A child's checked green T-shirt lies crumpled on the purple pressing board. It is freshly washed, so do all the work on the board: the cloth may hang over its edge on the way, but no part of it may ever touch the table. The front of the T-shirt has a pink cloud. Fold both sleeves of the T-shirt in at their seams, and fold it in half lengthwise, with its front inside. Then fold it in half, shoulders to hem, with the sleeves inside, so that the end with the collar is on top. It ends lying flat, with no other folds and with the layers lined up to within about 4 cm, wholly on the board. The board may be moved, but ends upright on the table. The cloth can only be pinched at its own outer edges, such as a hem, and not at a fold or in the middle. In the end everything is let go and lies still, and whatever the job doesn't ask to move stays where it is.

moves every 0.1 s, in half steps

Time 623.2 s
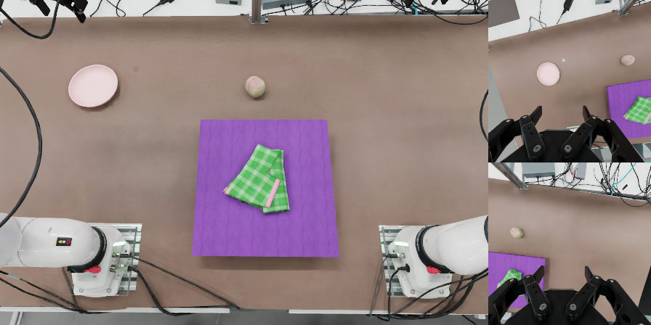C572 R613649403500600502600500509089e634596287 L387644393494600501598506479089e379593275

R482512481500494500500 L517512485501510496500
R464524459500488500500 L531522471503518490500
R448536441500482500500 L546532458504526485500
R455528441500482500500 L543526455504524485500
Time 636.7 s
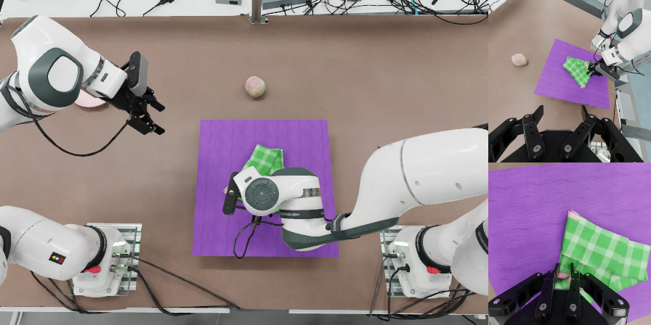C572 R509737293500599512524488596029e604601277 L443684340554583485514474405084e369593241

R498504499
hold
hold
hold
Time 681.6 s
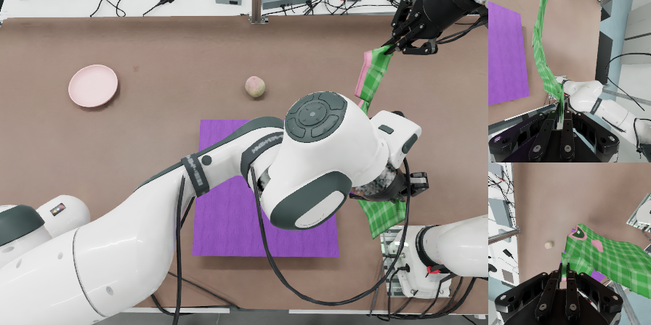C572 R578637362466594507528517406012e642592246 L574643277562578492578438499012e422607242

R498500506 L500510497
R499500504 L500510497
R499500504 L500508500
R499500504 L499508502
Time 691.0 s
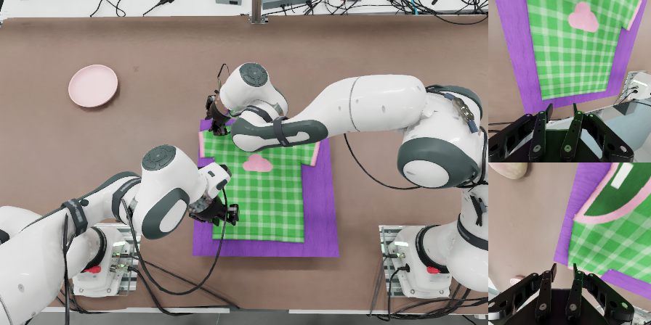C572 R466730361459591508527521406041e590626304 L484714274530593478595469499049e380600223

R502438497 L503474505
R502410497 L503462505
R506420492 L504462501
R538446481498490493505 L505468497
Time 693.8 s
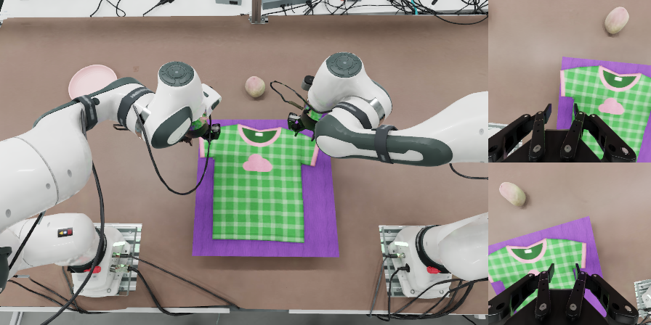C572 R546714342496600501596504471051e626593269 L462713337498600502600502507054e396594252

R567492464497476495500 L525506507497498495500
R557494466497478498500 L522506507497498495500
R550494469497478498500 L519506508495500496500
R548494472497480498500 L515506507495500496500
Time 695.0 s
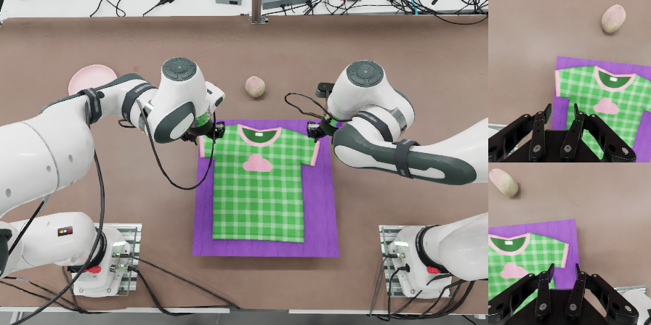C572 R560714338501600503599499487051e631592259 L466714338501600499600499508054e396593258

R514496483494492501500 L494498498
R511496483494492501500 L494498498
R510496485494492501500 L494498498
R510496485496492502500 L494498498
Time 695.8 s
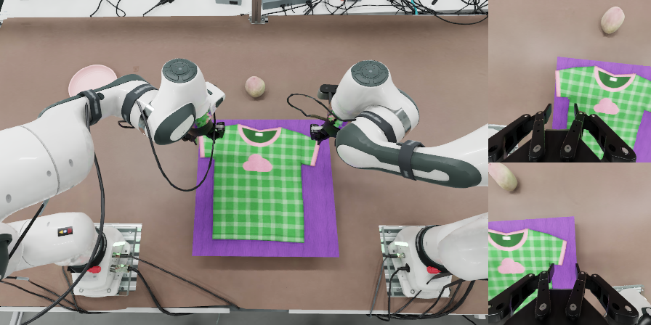C572 R562713336501600501600499490051e632591257 L466713338500600500600500507053e396593257

L496502499
R497502500
R494502501
R494502501
R494502501
R496502502
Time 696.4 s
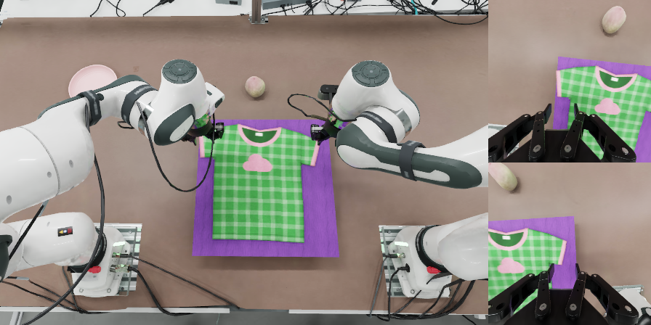C572 R562713336501600500600499491051e632591256 L465714337499600500600501508053e396593256

R496502502
R496500502
R496500502
R496500502
R496500502
R496500502
R496500502
R496500502
R496500502
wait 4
R496526499500512500500 L488524511498496499500
R491550498500522500500 L474546523498492499500
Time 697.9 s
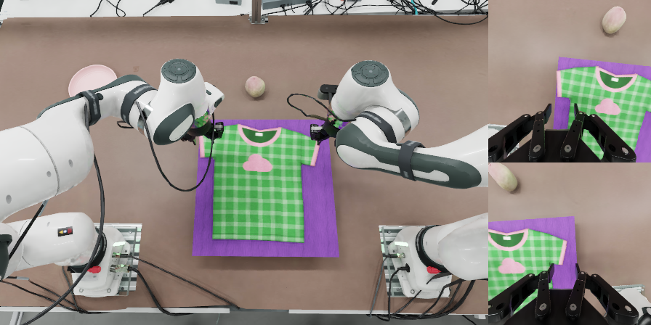C572 R561713336501600500599499488051e631592257 L465714338499600500600501508053e396593257

R488562498500526500500 L467560532498492499500
R488580498500526500500 L466580537498490499495
R494586501500524500500 L470590538500492500495
R498578503501520498500 L481586531498492499500
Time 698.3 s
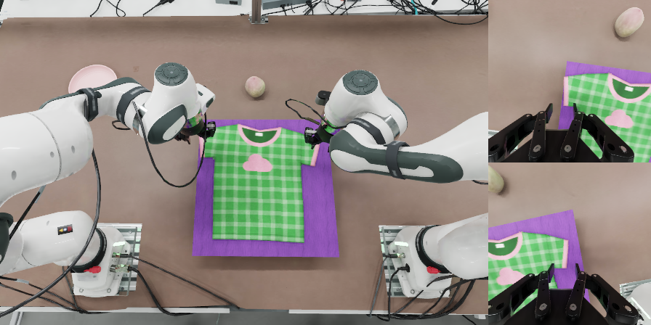C572 R558723335499600498597500475051e628592264 L457723342498600501599502512049e394593264

R503574505504512498500 L498582519498494496500
R508566506505506497500 L510572510498496496500
R509558505505502497500 L515562507
R510542503505500497500 L518542504
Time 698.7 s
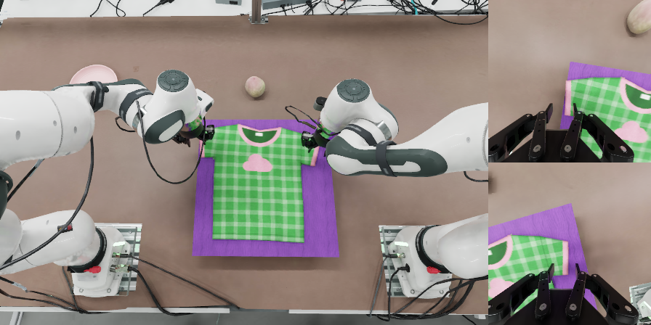C572 R558732335499600497596500471051e626593271 L456732343498600499599502513049e391594277

R510536503505498497500 L516536505
R512530504508498496500 L512530507
R512528504508498496500 L512528507
R510526503508498496500 L513526506
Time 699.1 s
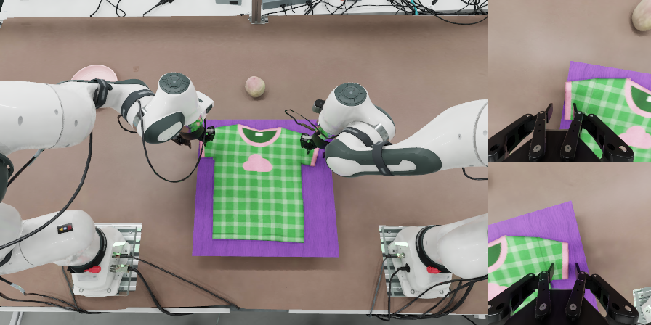C572 R558736335499600498596500470051e624594274 L456736344498600499599502513049e389595283

R512526502505498497500 L516526502
R510526503505498497500 L516528502
R510528503505498497500 L516528502
R510526503505498497500 L516528502
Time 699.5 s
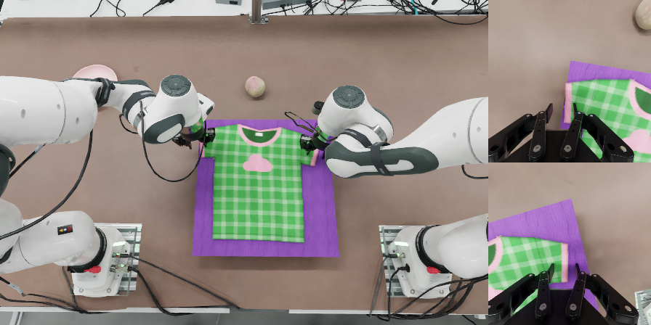C572 R558738335499600498596500470051e624594276 L456738344498600499599502513049e388596285

R510522503507498498500 L516522502
R510516503507498498500 L517516501
R512516502505498497500 L514514501
R511516499 L513514500
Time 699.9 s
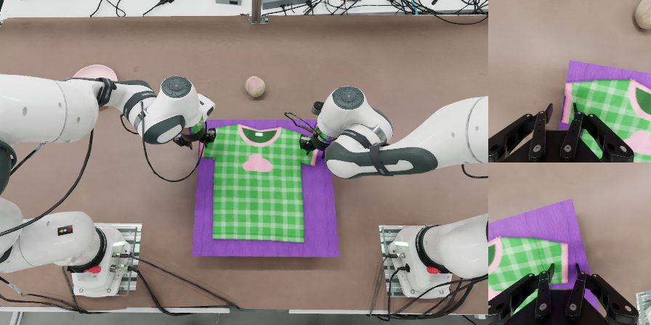C572 R558738335499600498595500470051e624595277 L456739344499600499599502513049e388597287

R511516499 L513514500
R511516499 L513514500
R511516499 L513514500
R511516499 L513514500
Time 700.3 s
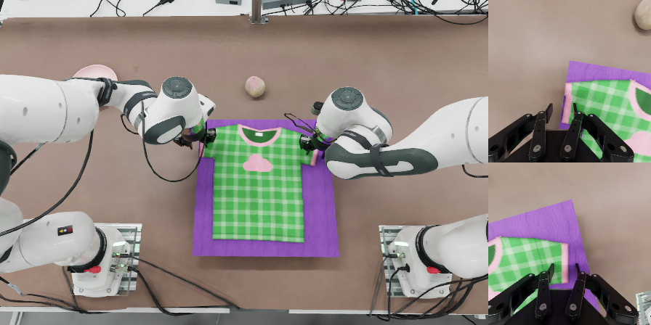C572 R558738336500600499596500471051e624595277 L456739344498600500599502513049e388597287

R511516499 L513514500
R511498499503498500494 L513498500
R511482499503498500494 L513482500
R511482499503498500494 L513482500
R515484497 L511482499
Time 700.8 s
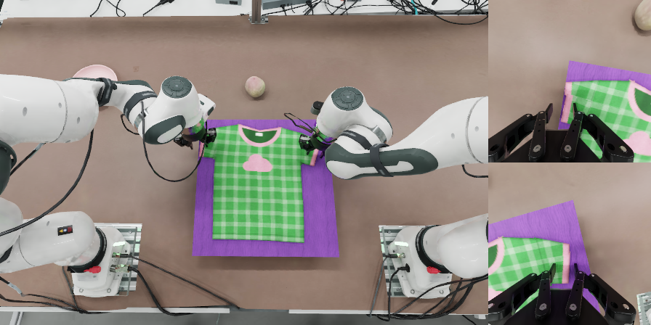C572 R557738336500600500596500471045e624595277 L457739344499600500599501514049e388597287

R515484497 L510484500
R515484497 L508484503
R515486494 L505484504
R512488494 L505484504501502498495
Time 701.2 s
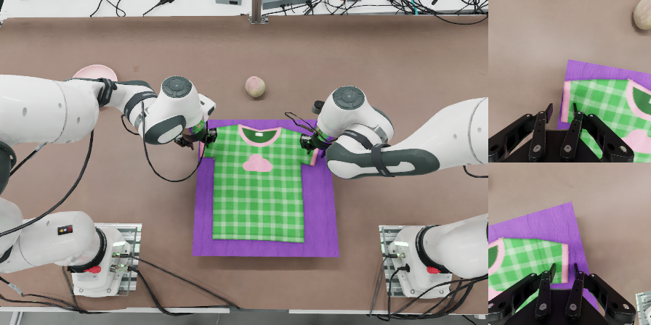C572 R558737336500600500595500470045e624594276 L458739344499600499599501514049e388597286

R509490495 L503486505
R505494497 L499488504
R501498496 L498492503
R497502498 L497496500
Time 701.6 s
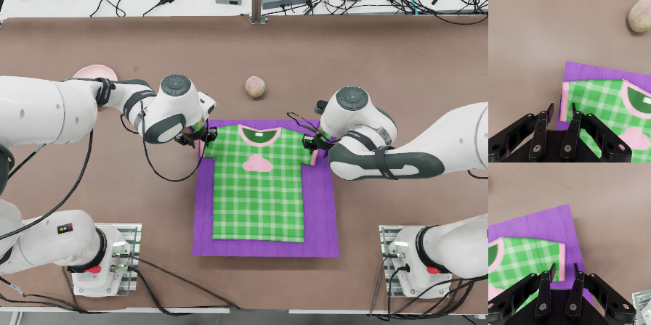C572 R560736336500600501596500471045e625594273 L458737345500600500599500513044e388596285

R496504499
R494504498 L497502498
R493504499
R493504499
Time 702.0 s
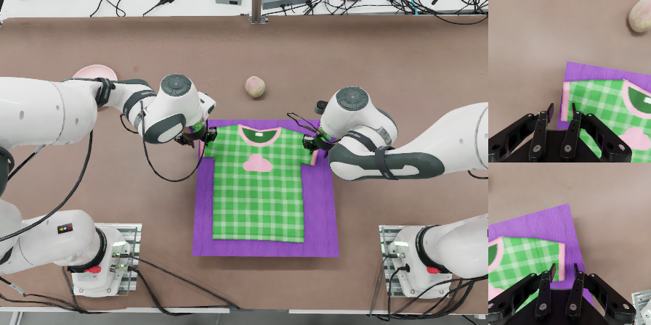C572 R559736335500600501596500472045e625594273 L458737344500600500599500513044e388596285

R494504501
R494504501
R496504502
R496504502
R496504502
R496504502
R496504502
R496504502
R496504502
R496502502
R496500505
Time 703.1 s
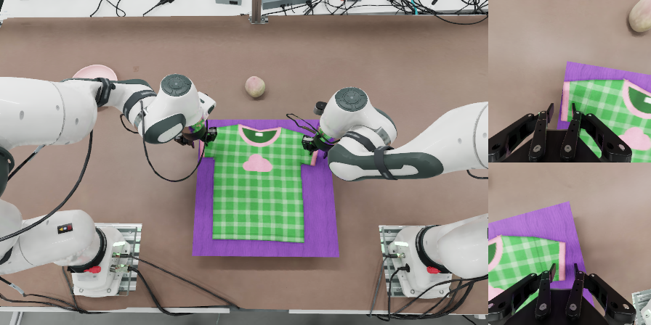C572 R559736335500600500596500472045e625594274 L458737344500600500599500513044e388596285

R498500503
hold
hold
R500500500500500500460 L501502498500500500460
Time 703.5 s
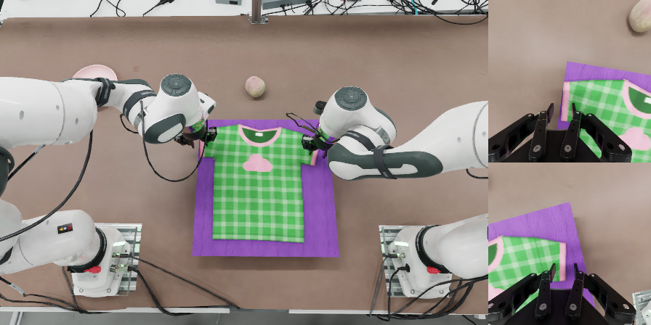C572 R559736335500600500596500471044e625594274 L458737344500600500599500513044e388596285

R500500500501500498460 L501502498500500500460
R500500500500500500460 L501502498500500500460
R500500500501500498474 L501502498500500500471
R502500501501500498489 L501502498500500500486
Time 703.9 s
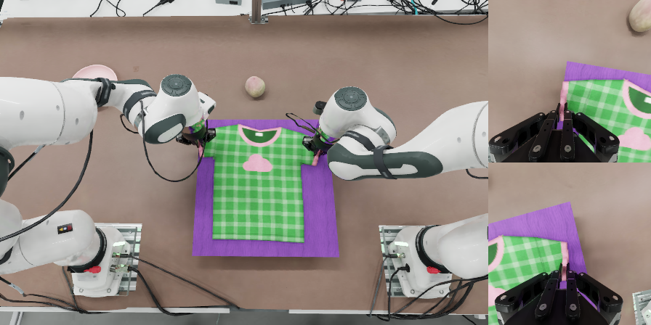C572 R559736335500600500596500472011e625594274 L458737344500600500599500513011e388596285

R502500501501500498489 L501502498500498500489
R502500501501500498489 L500500500500498500489
L500500500500498500489
hold
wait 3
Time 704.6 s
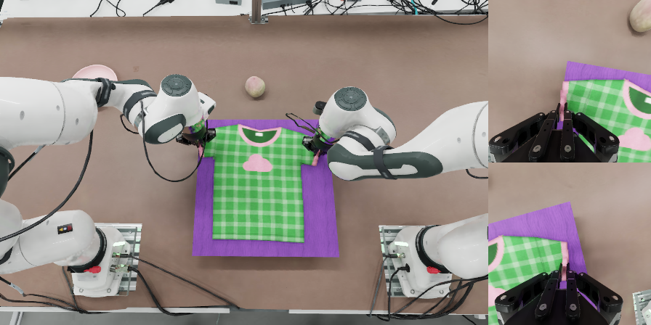C572 R559736335500600500596500471011e625594274 L458737344499600500599501514011e388596285

hold
hold
hold
hold
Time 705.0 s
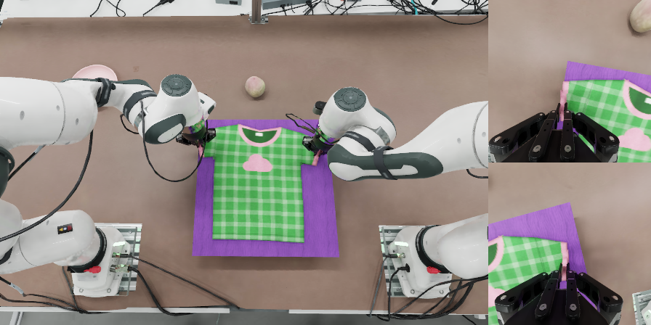C572 R559736335501600501596499472011e625594274 L458737344499600500599501514011e389596285

L513474500505504509490
L526446500511506519490
L529436502514508521490
L544420509519512531490
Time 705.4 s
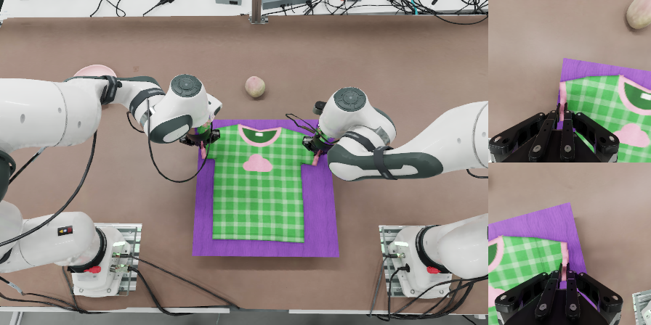C572 R559736335501600501596499472011e625594274 L461733342494600501599506512011e390596284

L550416514521514537490
L563426514519516543490
L580442515515518542490
L592476517506516543490
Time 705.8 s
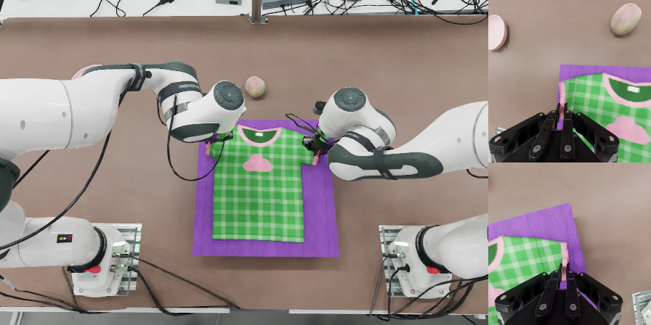C572 R559736335501600501596499472011e625594274 L468721342472595514596527506011e395598286

L595510519498512542490
L585544522491510537490
L575568524486510530490
L551560525489506520522
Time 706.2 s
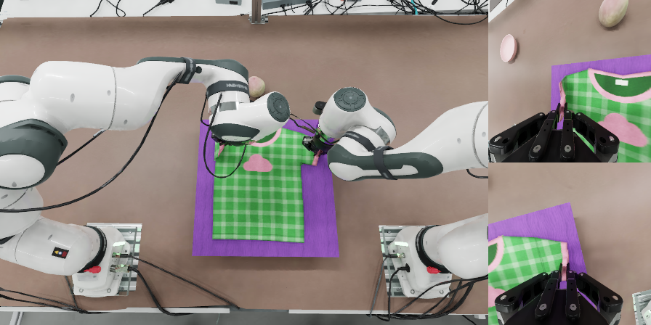C572 R559736335501600501596499472011e625594274 L479725341456589515590544498011e406609301

L530536529494502511522
L515508530499500504522
L506488531503500502514
L502480527
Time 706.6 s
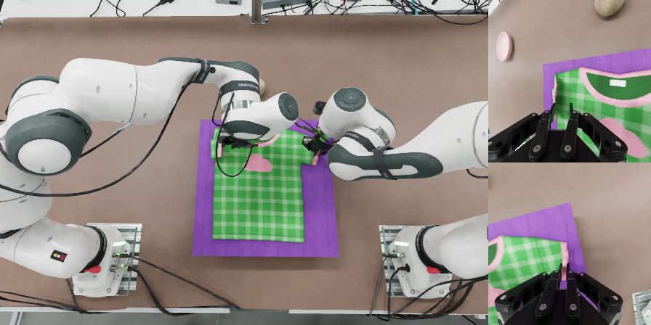C572 R559736335501600501596499472011e625594274 L482730342454588511588547497033e410616307

L501482524504502501500
L502486517
L501492508
L500496503
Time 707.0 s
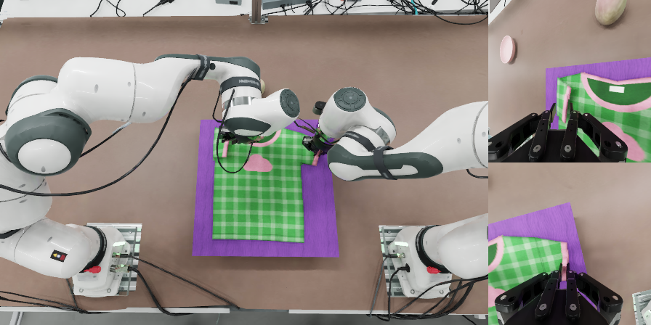C572 R559736335501600501596499472011e625594274 L482728344454588513588547498034e410616307

hold
hold
hold
L508474499500502484500
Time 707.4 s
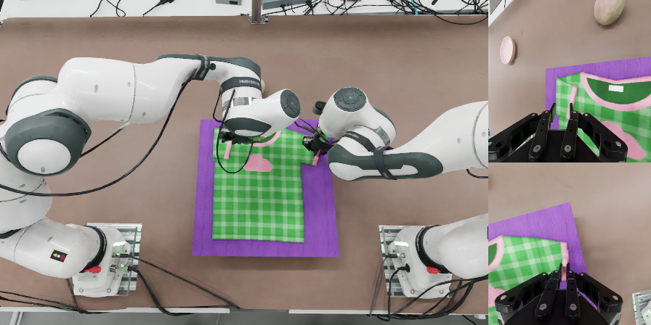C572 R559736335501600501596499472011e625594274 L483727344454588513588547497034e410615307

L520446501501502470500
L517442501501500467500
R486468502504498488490 L468428502499498463500
R471436505510494475490 L419424499496496463500
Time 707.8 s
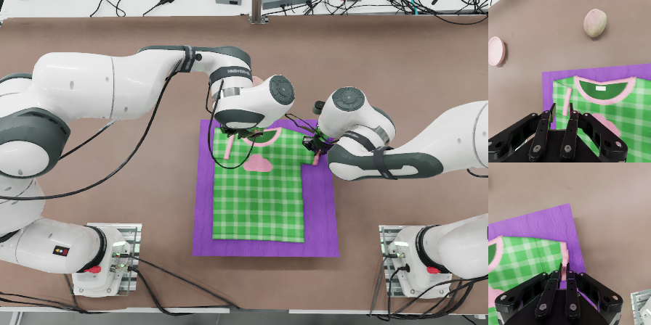C572 R559735336504600501596496472011e624594274 L487719346469594513595532495034e403610303

R455426505511492470490 L388442503495496468500
R445428502510492472490 L365462513497494478500
R446442501507490475490 L361482515501492486500
R459466500502492481490 L393498507503492490500
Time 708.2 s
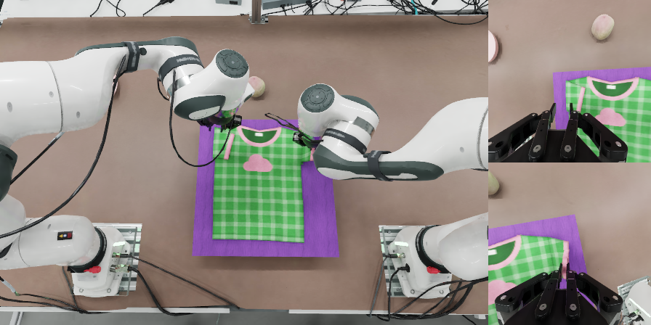C572 R553724337519598508595483476011e623594274 L472712348481598507598520494034e392598287

R456484504499492482490 L404498505503492490506
R452494505496492479490 L407494508502492488506
R443498504496490476490 L400490513501492486506
R446500501495492481490 L413488520504490488500
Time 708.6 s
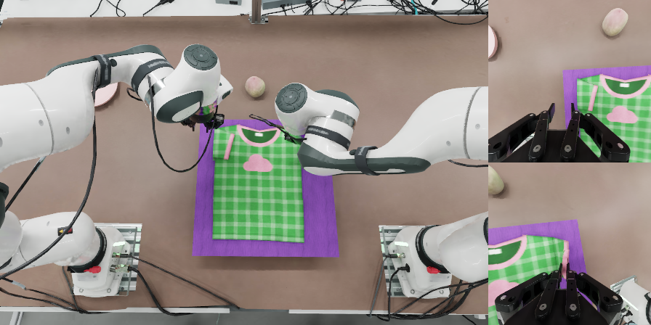C572 R549721338530595510594472479011e618597280 L460712348485599503599515493040e392594272

R442508500495492481490 L408486526506490487500
R442514500493492479490 L406484525504490485500
R439516500491492475490 L400484526502490481500
R444516496492494481490 L419486522504490485500
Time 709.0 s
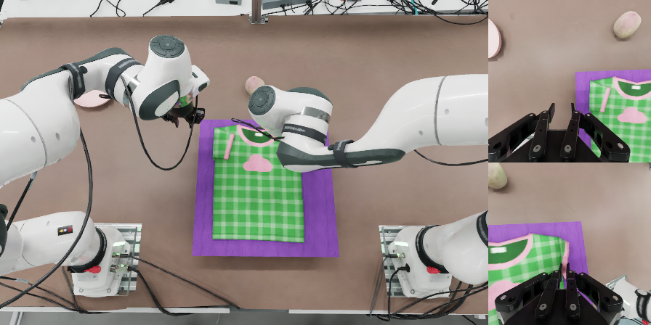C572 R543722339541591509591461482011e611602289 L447710352490599500599510494040e393593263

R448524497491494485490 L417484521505490484500
R456532498490492487490 L419484518504490482500
R460534499490490487490 L411482519502490481500
R467526497492492491490 L426484516504490482500
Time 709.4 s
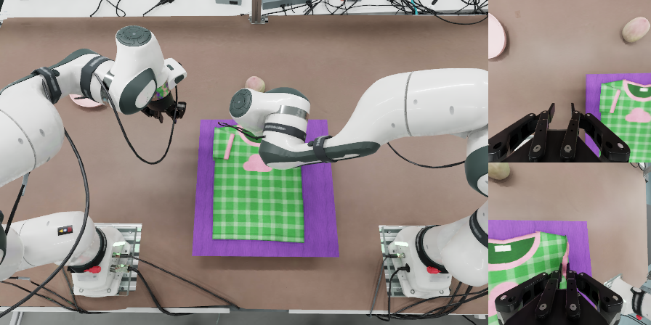C572 R538725340546588507588455485011e605608296 L437709354494600498600506495040e393593258

R472518496494494495523 L453486508504492488500
R481508495495494496523 L480490499505492491500
R489500494497494498523 L497492495506494492500
R491496493498494499512 L501492496506494492500
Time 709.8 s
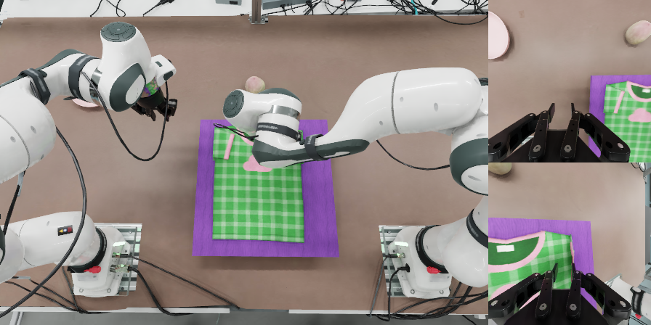C572 R536728340548587506587453487034e601612299 L431709356496600498600503496040e392593257

R492494491 L499492494506492492500
R493496492 L498492496506492492500
R497496495 L496492499505494494500
L494494501505496497500
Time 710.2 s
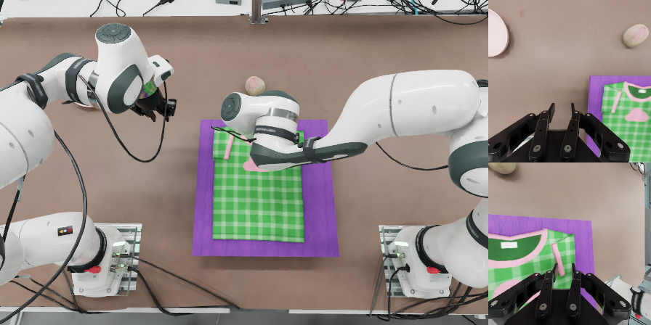C572 R534728339549587507587452488034e601612298 L431708355499600499600501498040e392593254

L497498500
hold
L503502500
R482476501500502513500 L504502501
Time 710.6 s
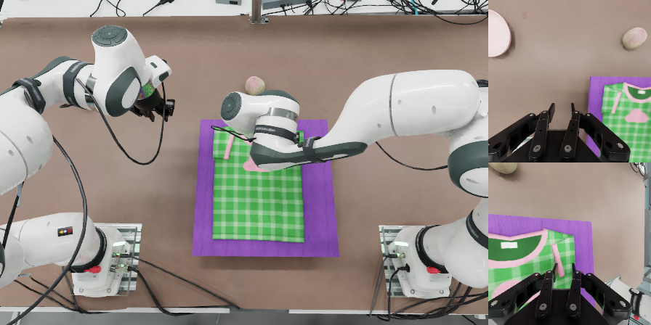C572 R534728340549587507587452490034e601612298 L430707355500600501600501499040e392593252

R460454502502502527500 L503502502
R459452500503502528500 L503502502
R451440497502502532500 L503502502
R448436492501502531500 L503502502
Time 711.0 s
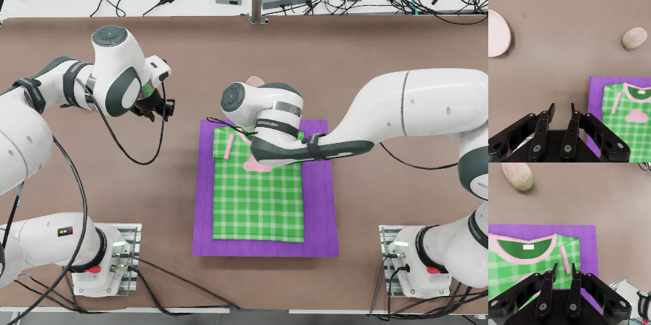C572 R527721342538592510592463489034e603609295 L430707355500600501600501499040e392593252

R444442486501502531500 L503502502
R437464470496500530507 L503502502
R429488454492500529507 L503502502
R431504445490500528506 L503502502
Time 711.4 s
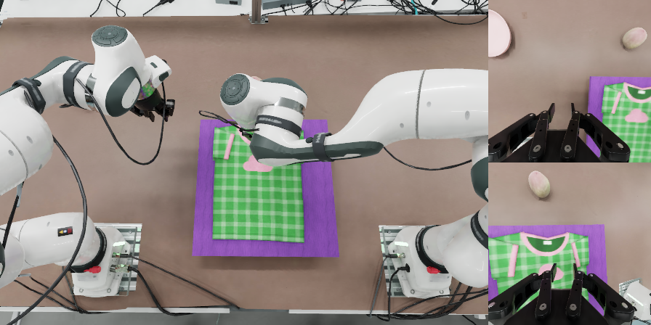C572 R517714339525596510596476490041e605607292 L430707355500600501600500499040e392593252

R429516438488500528507 L503502502
R429520436488500528506 L503502502
R432522438487502526506 L503500502
R450518450489502520500 L502500504
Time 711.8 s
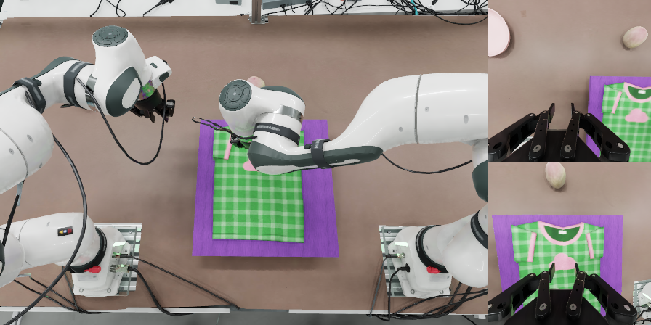C572 R507716332514599507599487492047e604607292 L430708355500600500600500499040e392593253

R455518457489504517506 L502498504
R457518461490504515506 L502498504
R459518462490504515506
R461518462492504514500
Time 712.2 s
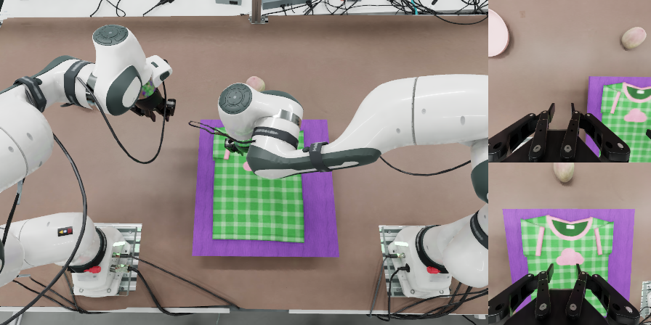C572 R502717329508600505599492493053e604607292 L431708355500600500600500499040e392593253

R466518465490504513500
R471516466491504511500
R471514469491506511500
R472514470493506509500
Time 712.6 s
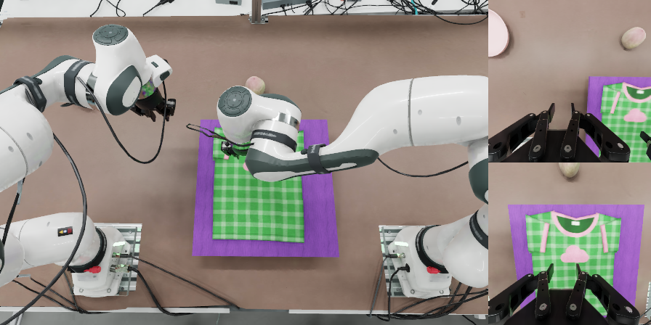C572 R499717327505600504600495494053e603608293 L431708355500600500600500499040e392593253

R474514469493506509500
R475512470493506509500
R480512474493506509500
R485510478494506508500
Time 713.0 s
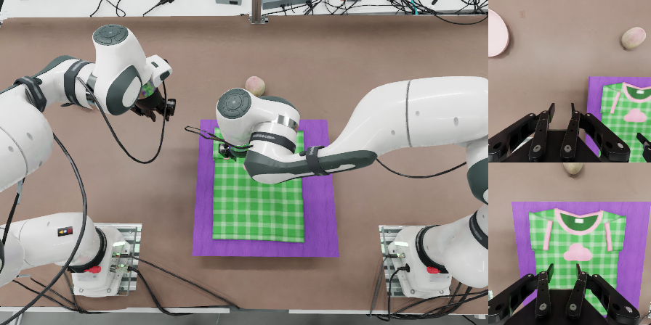C572 R497718325503600503600497495053e603608293 L431708355500600500600500499040e392593253

R489510481493506505500
R489510481493508505500
R489510481493508505500
R492508484495506506500
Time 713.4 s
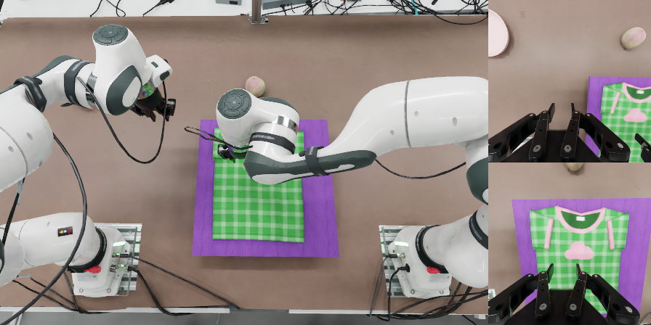C572 R496719324502600501600498494053e603608293 L431708355500600500600500499040e392593253

R496506489498506503500
R501502496
hold
R502498504
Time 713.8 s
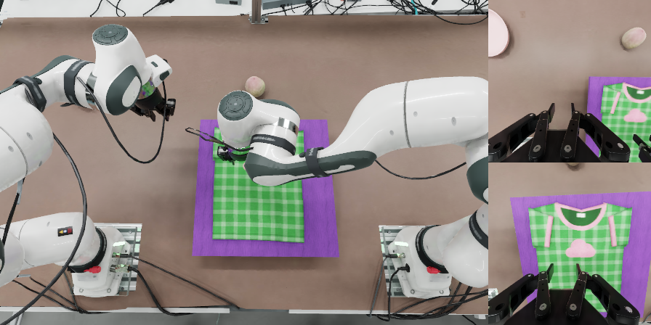C572 R495719323501600500600499492053e603608293 L431708355500600500600500499040e392593253

hold
hold
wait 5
R472506500500498500500
R442514500
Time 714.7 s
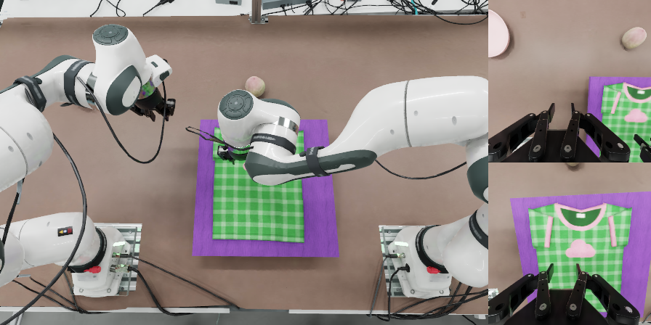C572 R495719323501600500600499491053e603608293 L431708356500600500600500499040e392593253

R419520499500496500500
R399530504501494498500
R396538512502494497500
R399540517504494495500
